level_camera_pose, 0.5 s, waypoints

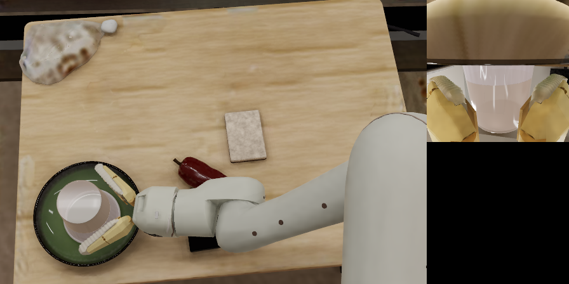R -219 999 276, -98 17 11, -12 0 -99, 134. Camera 1083, 0 93 37, 100 0 0
R445750319402517511488500401134

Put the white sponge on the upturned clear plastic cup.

R460743318413546515508544411135
